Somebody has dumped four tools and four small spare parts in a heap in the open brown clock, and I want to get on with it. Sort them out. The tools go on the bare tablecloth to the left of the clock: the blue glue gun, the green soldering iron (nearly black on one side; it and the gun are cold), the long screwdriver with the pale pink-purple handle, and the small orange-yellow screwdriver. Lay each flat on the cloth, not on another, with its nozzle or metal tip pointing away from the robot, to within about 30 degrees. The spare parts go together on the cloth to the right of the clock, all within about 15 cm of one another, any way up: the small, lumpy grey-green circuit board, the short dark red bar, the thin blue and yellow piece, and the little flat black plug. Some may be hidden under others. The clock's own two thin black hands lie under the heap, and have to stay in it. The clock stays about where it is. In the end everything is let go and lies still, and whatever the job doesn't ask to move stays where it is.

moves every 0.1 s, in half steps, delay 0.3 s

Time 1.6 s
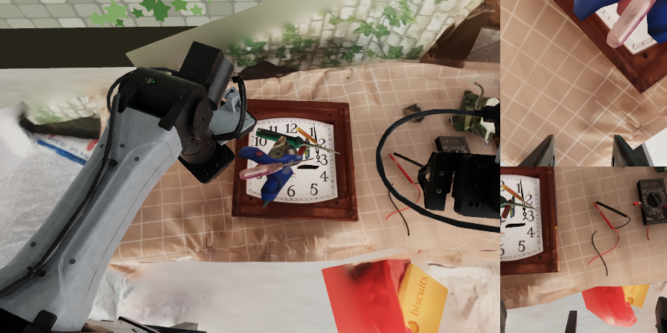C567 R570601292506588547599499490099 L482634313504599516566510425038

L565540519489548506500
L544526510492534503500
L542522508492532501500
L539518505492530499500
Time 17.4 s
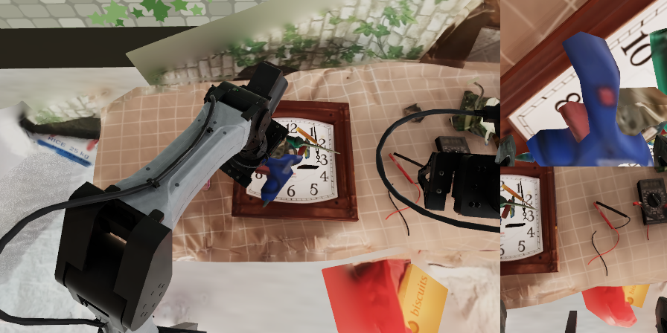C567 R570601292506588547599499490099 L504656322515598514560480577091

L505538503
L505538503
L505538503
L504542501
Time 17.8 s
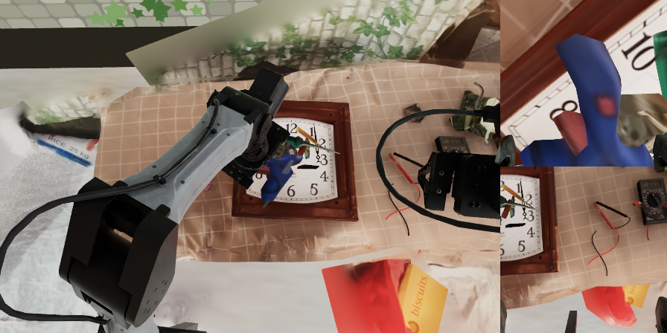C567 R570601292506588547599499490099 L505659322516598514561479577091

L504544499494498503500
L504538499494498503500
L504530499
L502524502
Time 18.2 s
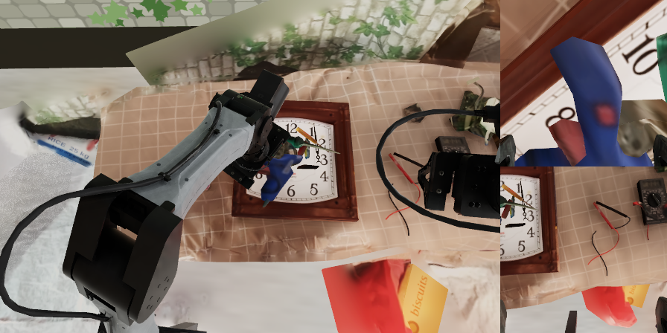C567 R570601292506588547599499490099 L505661323516598514561479577091

L502524500
L500524500
L500520500
L500510500
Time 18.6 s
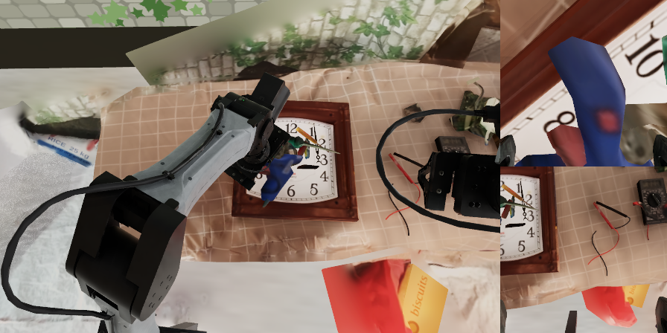C567 R570601292506588547599499490099 L505663323515598514560480577091

hold
hold
hold
hold
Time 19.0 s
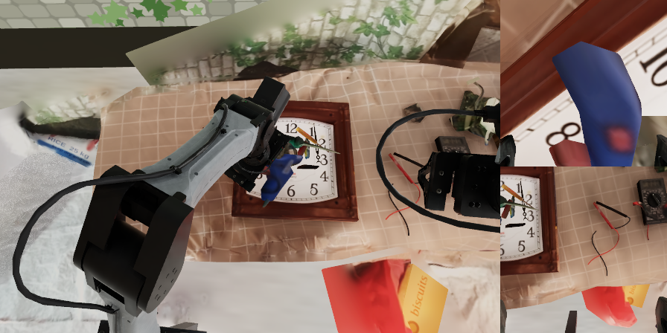C567 R570601292506588547599499490099 L505666323514598512560482578091

R500500500500500500486 L502498500500500500460
R500500500500500500486 L502498500500500500460
R500500500500500500493 L502498500500502500460
L500498500500500500460
L500498500500500500460
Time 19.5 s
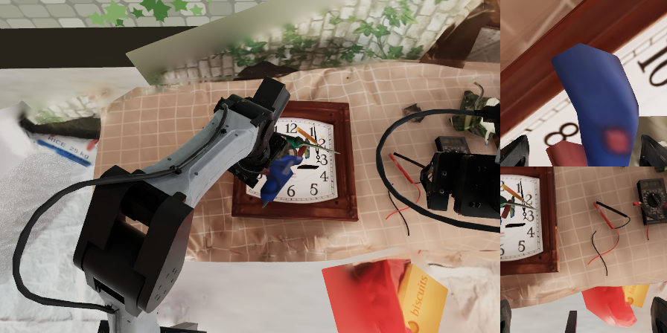C567 R570601292506588547599499490085 L505665323515598513560481578073

hold
L500484500
L500470500
L498442500
L498418500
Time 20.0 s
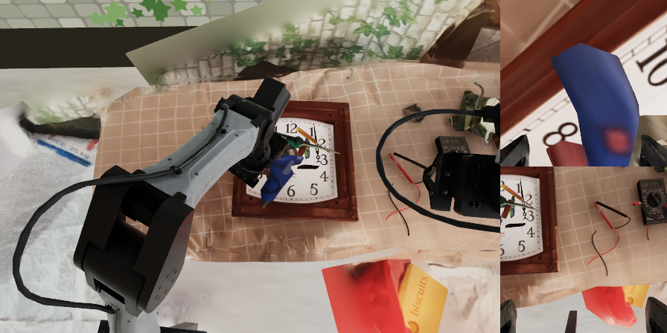C567 R570601292506588547599499490085 L505665323514598512560481578073

L482416499502506500490
L463418493502514502490
L446436488503528504490
L436444491505540505490
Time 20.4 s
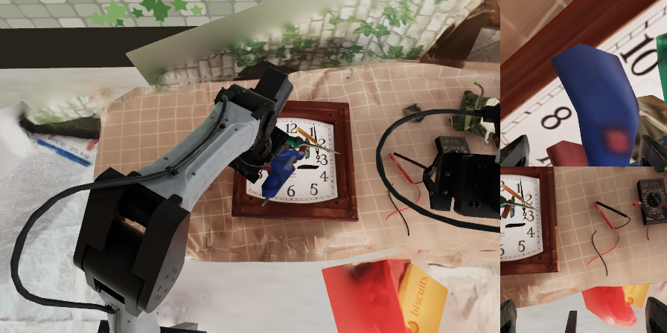C567 R570601292506588547599499490085 L506658324514598512560482578073

L435454495509548505490
L439464495509556505490
L442472492509558507490
L440480488507560507490
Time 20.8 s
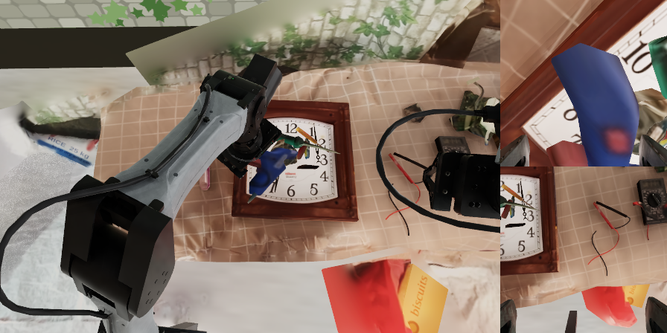C567 R570601292506588547599499490085 L498653323512599510571484569073

L440484488507560507490
L438484489507560507490
L438482491507562507490
L440482490507562505490
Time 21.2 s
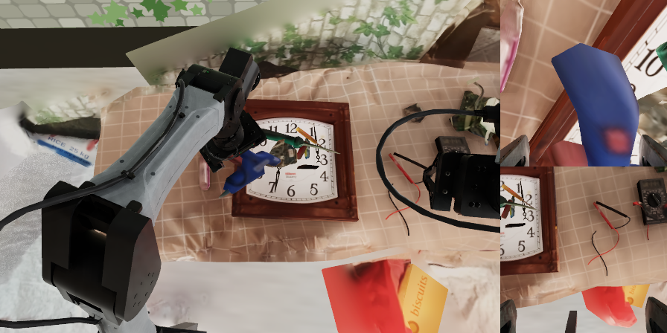C567 R570601292506588547599499490085 L489652324511599509587486548073

R487512508498500500500 L440484490507562505490
R476524518494500499500 L440484488507562505490
R462540528492502497500 L440484488507562505490
R453548537490504497500 L440482490507562505490
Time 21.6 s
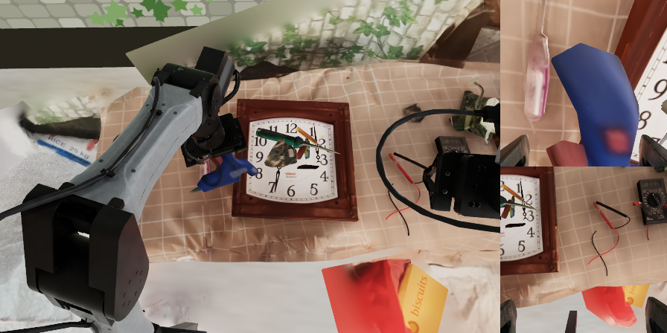C567 R570601292506588547599499490085 L480652324509599507597489523073

R454554543488508498500 L440482490507562505490
R456554547489512495500 L440484488507562505490
R456554547489514495500 L441484486507562507490
R456554545489514493500 L441484486507562507490
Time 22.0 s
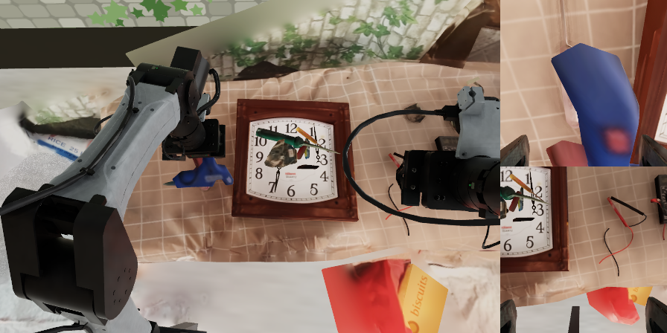C567 R560609297505591541600498494085 L470653324508599506599492492073

R456552545489514493500 L442484488507562505490
R456554543489512493500 L440484490505562505490
R455554541489512495500 L440486488505562505490
R455552541491512495500 L442486488503562506490
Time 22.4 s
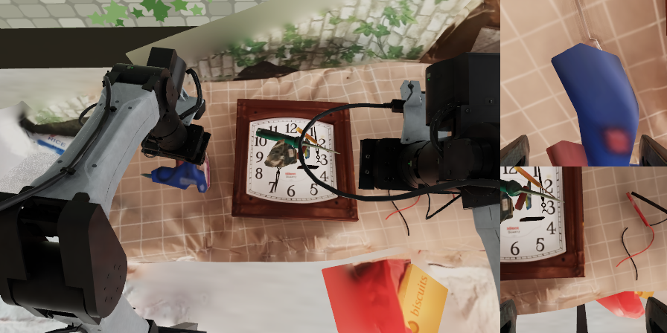C567 R552617303507594534600495492085 L462653324507600505595495469073

R454552543491510493500 L442486488503562506490
R452548545491510493500 L442486488503562506490
R450544548493510493500 L442488490503562504490
R450540548493510495500 L442488492503562504490
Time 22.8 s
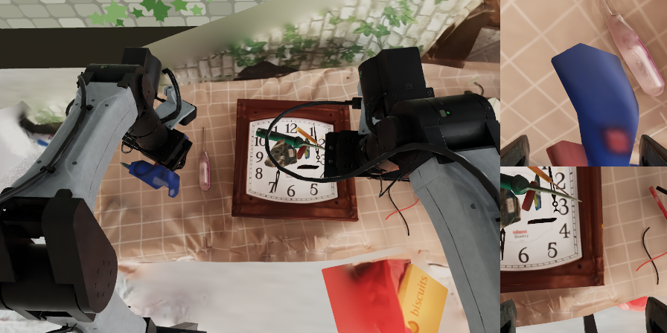C567 R543628309510596525599492491085 L452653323504600503581498442073

R450540546493508495500 L444494492503562504490
R450542544491508493500 L447498494503562504490
R449546542491508493500 L451508497501562504490
R449548538489508492500 L453520497501562504490
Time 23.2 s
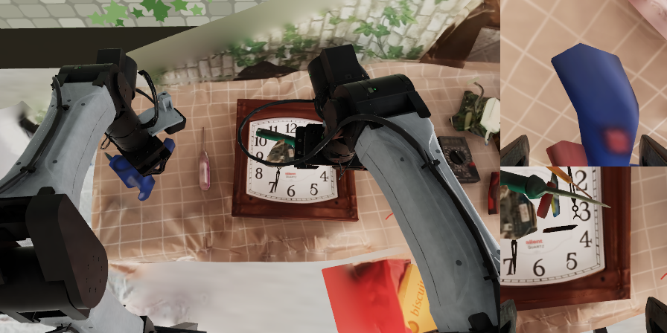C567 R533637317512597519599490489085 L443653323503600502563500422073

R452548531487508492500 L459536498498562502490
R454548531485506492500 L465546499498562502490
R473534512487506492500 L477538497498546500490
R481534507487506492500 L486540498500536500490
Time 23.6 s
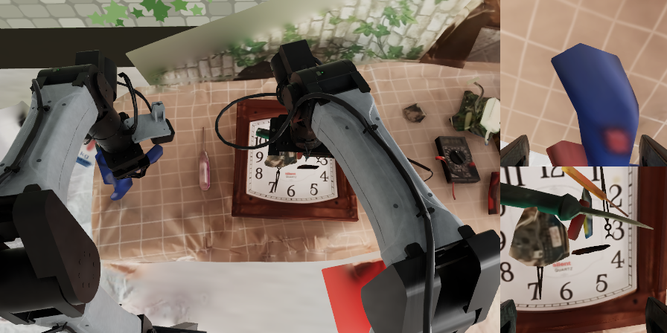C567 R525644324513598516599489488085 L437655323501600502542501409073

R484532500487504492500 L490540499500528500490
R479534507489504492500 L490544497500524500490
R486528498489502492500 L490534497500518498490
R495518491491502493500 L492532499502512498490
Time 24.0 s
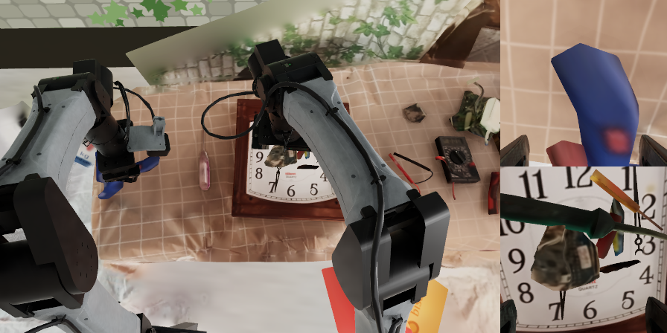C567 R519650329514598511598488487085 L434661322500600500522500402073

R504504487493502493500 L494530499502506498490
R507500489495502495500 L495532497
R507500489495502495500 L495530495
R507500489495502495500 L495528497
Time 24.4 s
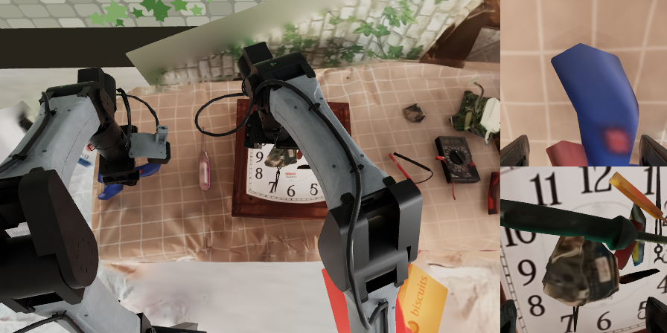C567 R517654330515598509598486487085 L434665323499600500517501401073

R505500491495500495500 L495526497
R503500493 L495526495
R502502498 L497526494
R502506498 L497518492
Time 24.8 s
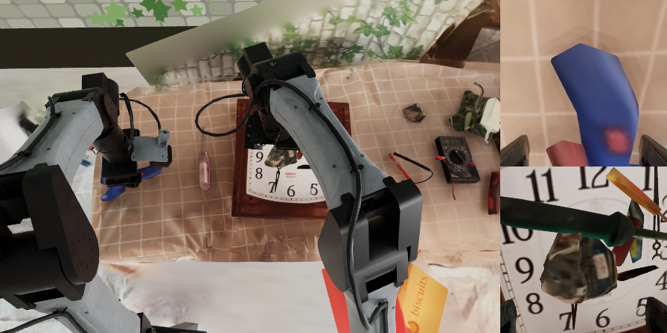C567 R517653329516598508598485486085 L434669323499600500516501401073

R500504498 L497512494
R500502500 L497508492
L497508492
L497508490
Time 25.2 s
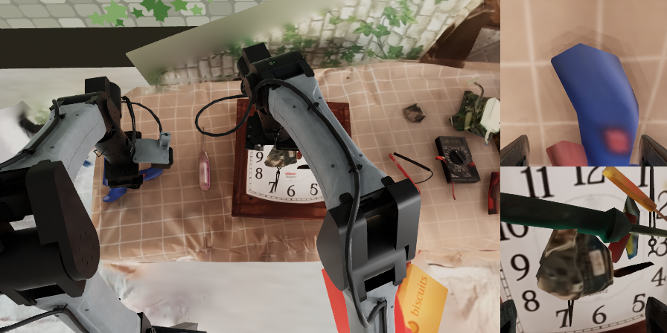C567 R518653328517598506598484487085 L434671323499600501516501401073

L497508490
L499506490
L501504496
hold
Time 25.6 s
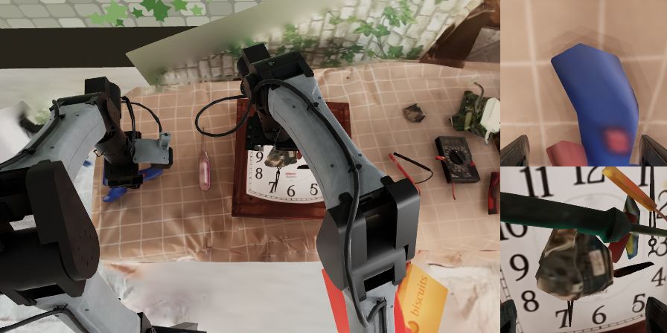C567 R518653328517598506598484487085 L433672323499600500516501401073

L504500501
hold
hold
hold
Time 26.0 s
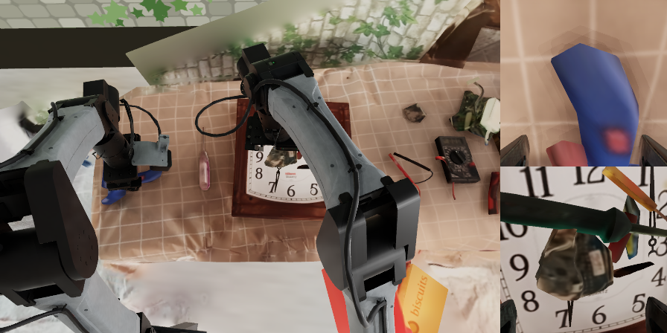C567 R518653328517598506598484487085 L433672322499600500516500401073

hold
hold
hold
R498520502505498495500
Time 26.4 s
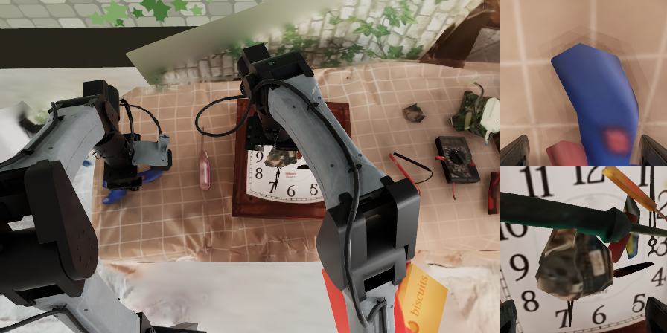C567 R518653328517598506598484487085 L433672322500600500516500401073

R496536503507496491500
R496540503509494491500
R497526510511496494500
R502516516512498498500
R507508517510500501500
R506506513508500501500
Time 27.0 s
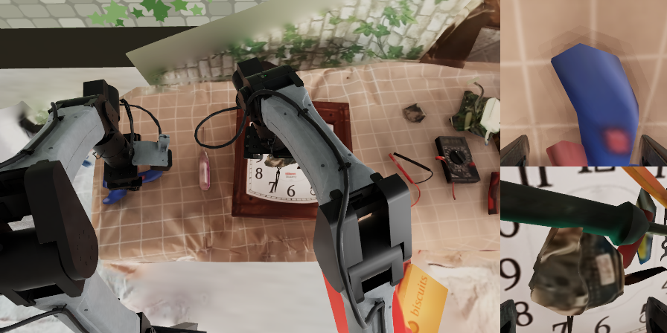C567 R517661327522597506597479489085 L433672322500600500516500401073

R508504511506500501500
R509508509
R511508508
R509508507
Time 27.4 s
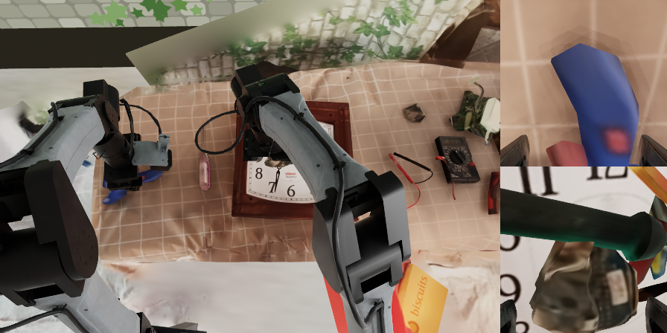C567 R517664328522597509597479489085 L433672322500600500516500401073

R509504505
R509502505
R508498503
R508498503
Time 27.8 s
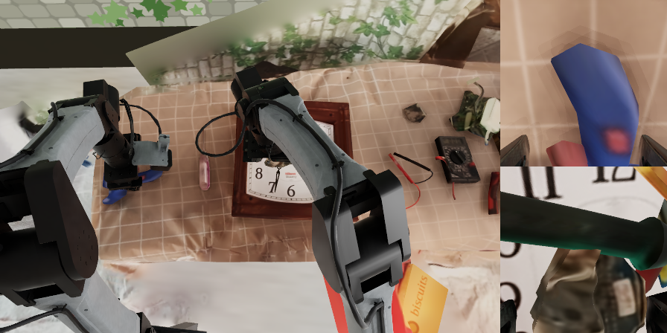C567 R517666329521597510597480490085 L433672322500600500516500401073

R510498503
R510498503
R510496501
R508494501
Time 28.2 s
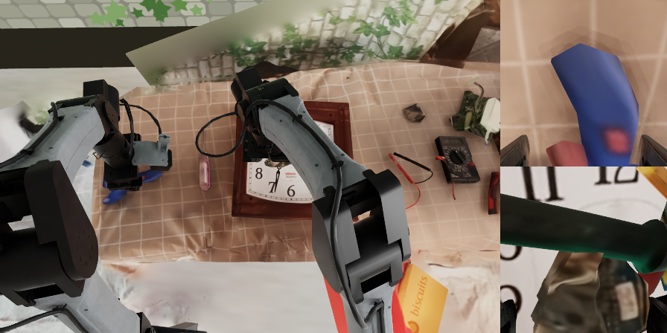C567 R517666329521597510597480490085 L433672322500600500516500401073

R506494501
R506494501
R504494501
R502494500
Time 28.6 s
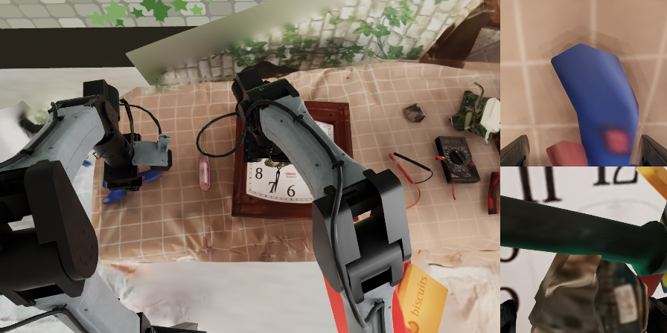C567 R517666329521597510597480490085 L433672322500600500516500401073

R500496498
R498496498
R498496498
R496496501
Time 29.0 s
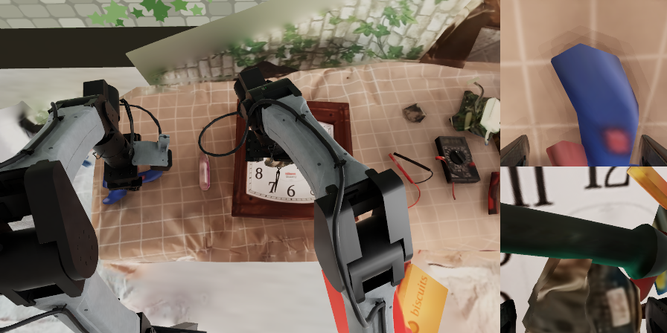C567 R518666329522597510597479489085 L433672322500600500516500401073

R498496498502500500460 L500500500500500500515
R498496500502500500460 L500500500500500500515
R498496500502500500460 L500500500500500500514
R496496501502500502460
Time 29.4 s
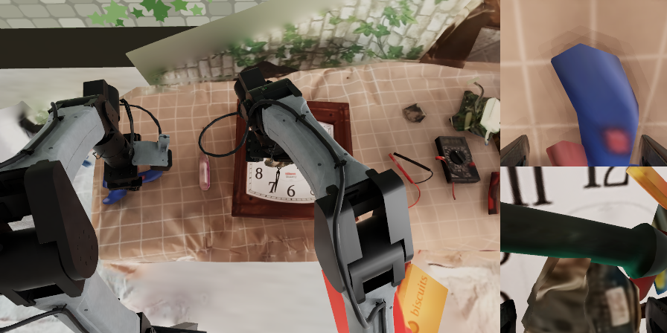C567 R518666329522597510597479489068 L433672322500600500516500401073

R496496501500500502460
R498496502
R496484503 L500480500
R496470503 L500462498
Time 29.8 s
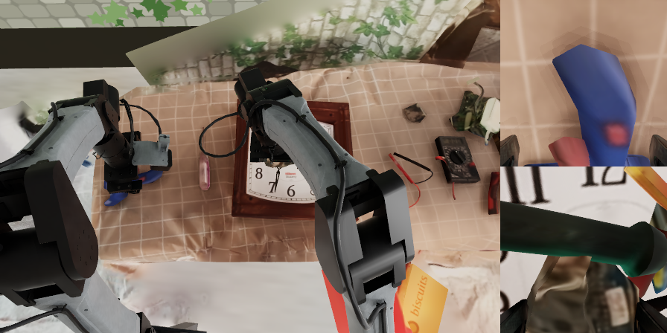C567 R518666329522597510597479489068 L433672322501600499516499401086

R500444502 L508436501500502498500
R506422501 L517414508502506498500
R528428496499490504490 L542412512503510495500
R549440493495478505490 L564418509505514493500
R567466490491466507490 L588438508503516490500
R572490492487456510490 L596452510502516488500
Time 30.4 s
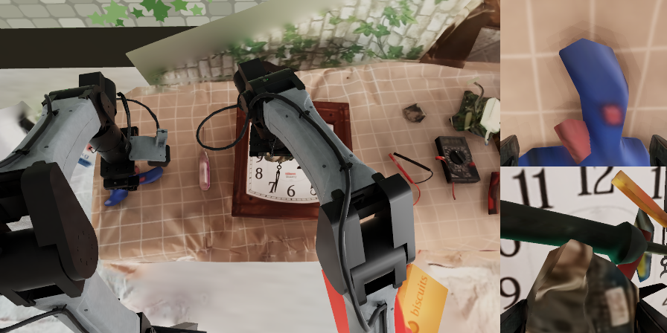C567 R518657330521597513597480490068 L433665323501600499515499401086

R564508493486448514490 L597464514502514488500
R555512500488444516490 L595472517503512490500
R549508505495440519490 L595480517503512490500
R548506507497440521490 L596486519500512488500
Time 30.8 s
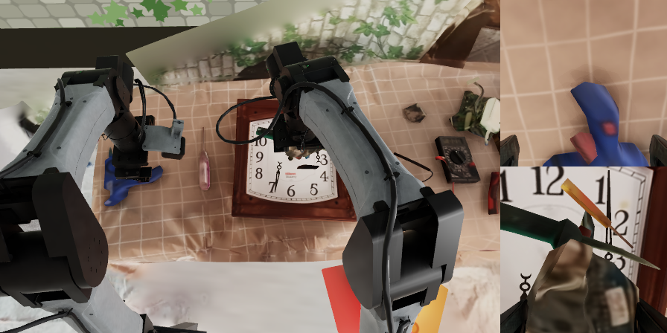C567 R532651329517598511598483505068 L447659325505600499505499400086

R548504507501438520490 L594492519500510488500
R548504509503438520490 L594496519498510488500
R548504507503438520490 L595494517500510488500
R546504508503438522490 L598492518500512488500
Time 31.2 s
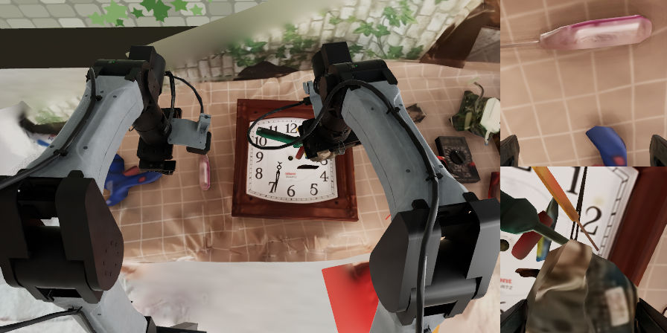C567 R545652328506599510594491532068 L462656329509600501496501400086

R546504508505438521490 L598492518500512488500
R545504506507438521490 L598492518500512488500
R543506506507438523490 L597494516500512488500
R544506508509438523490 L597494514500512488500
